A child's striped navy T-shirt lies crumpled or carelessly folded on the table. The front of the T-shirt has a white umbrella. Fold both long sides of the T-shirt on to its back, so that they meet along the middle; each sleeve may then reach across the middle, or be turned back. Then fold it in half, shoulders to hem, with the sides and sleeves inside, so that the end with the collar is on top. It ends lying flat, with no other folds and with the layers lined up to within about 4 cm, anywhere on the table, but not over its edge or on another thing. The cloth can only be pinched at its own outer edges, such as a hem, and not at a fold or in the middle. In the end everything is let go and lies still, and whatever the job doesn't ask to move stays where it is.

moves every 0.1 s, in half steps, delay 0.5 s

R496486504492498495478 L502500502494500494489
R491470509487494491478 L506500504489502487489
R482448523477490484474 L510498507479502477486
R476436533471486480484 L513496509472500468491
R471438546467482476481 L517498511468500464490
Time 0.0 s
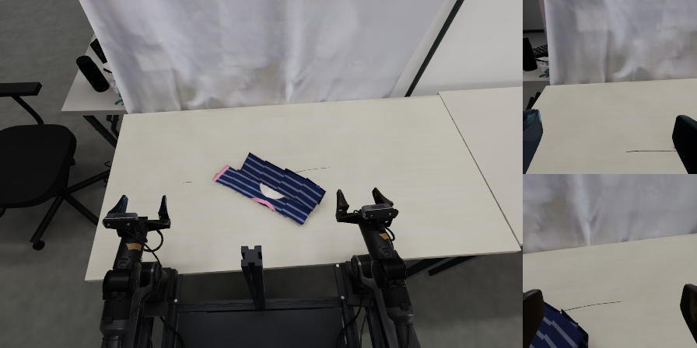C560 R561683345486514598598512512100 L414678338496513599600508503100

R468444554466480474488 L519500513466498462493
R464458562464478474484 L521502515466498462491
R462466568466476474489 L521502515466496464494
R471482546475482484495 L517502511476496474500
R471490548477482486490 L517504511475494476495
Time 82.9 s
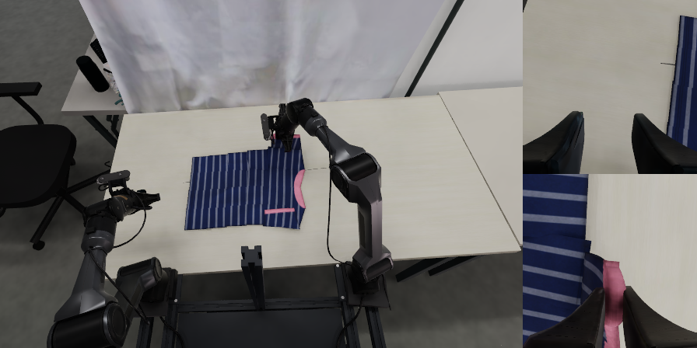C560 R507704410478592533489464593012 L401695345488582556598499521037

R505482420506508502490
R505484422506508502490
R505498424506506504490
R505508426504506504490
R504516432504506504490
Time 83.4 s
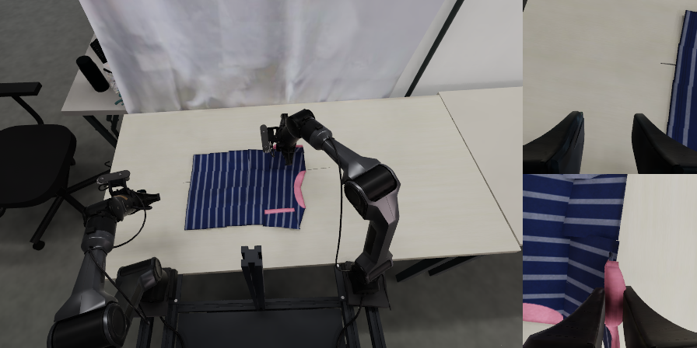C560 R508699394481592534492464593012 L401695345488582556598499521037

R504528438504504504490
R504538444506504504490
R503542452506502502490
R500546462506504504490
R500544472506504504490
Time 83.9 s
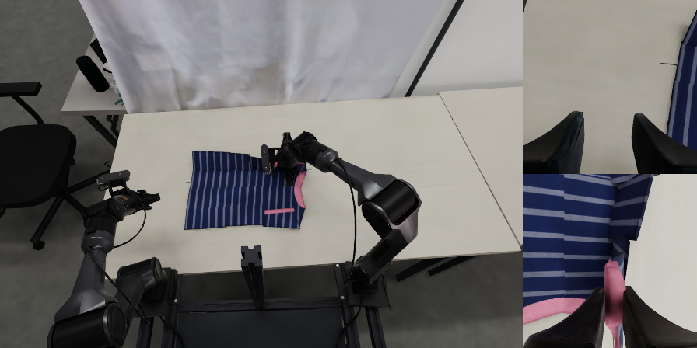C560 R509702376481592535495463593012 L401695345488582556598499521037

R499538480506504506490
R499532484504504504490
R499520490
R498518494
R498518496502502502490
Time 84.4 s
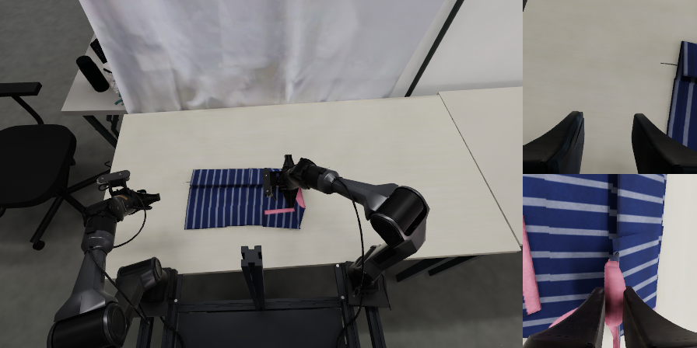C560 R510713365482592536497463593012 L401695345488582556598499521037

R500518498
R500518498502504502490
R500514498
R500514498
R500514498502502502490
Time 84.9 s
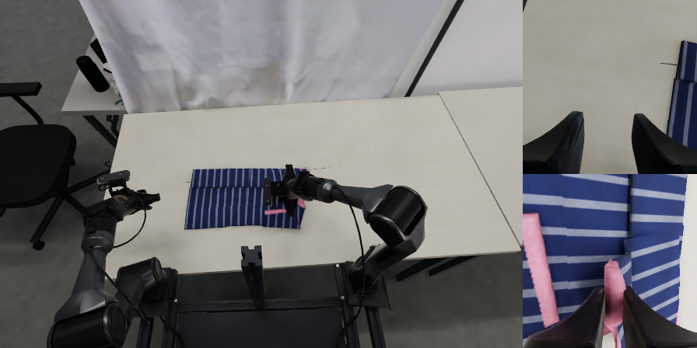C560 R510720361481591538499461592012 L401695345488582556598499521037

R500510500
R502508498
R504508496
R504508496
R506508496
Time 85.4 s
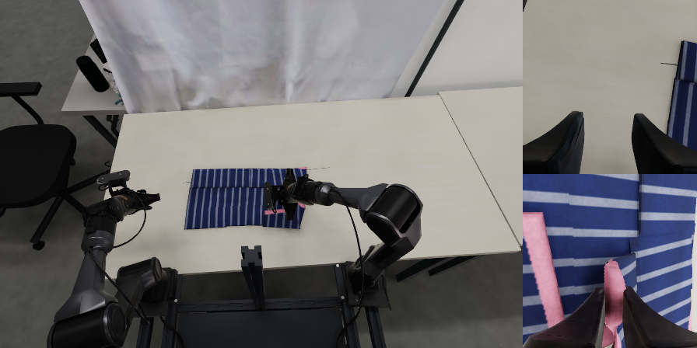C560 R510723361480590539500460592012 L401695345488582556598499521037

R506508496
R506506496
R506506496
R506506496
R506506496
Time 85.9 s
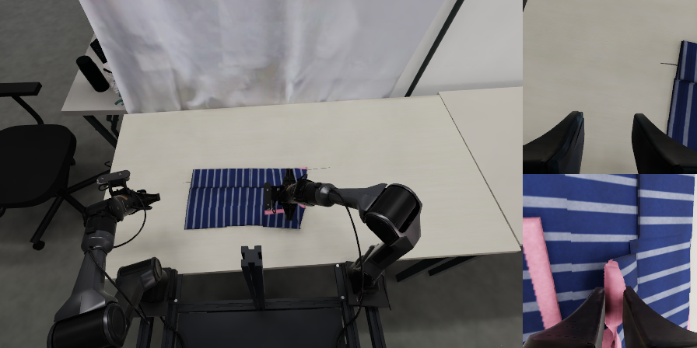C560 R510724361478589540501459591012 L401695345488582556598499521037

R504504496
R504504498
R504504498
R504502498
R502502498
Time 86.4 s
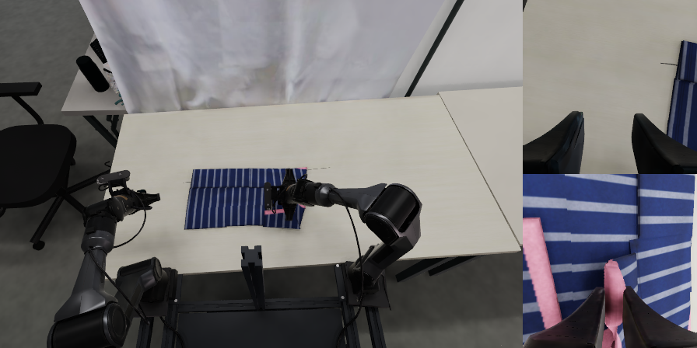C560 R510724361478589540501459591011 L401695345488582556598499521037

R501504486498500500527
R500506472498500500527
R499478482500502500520
R492440505504502502500
R486424507492498501500
R480422499480494503500
R473446486469488508500
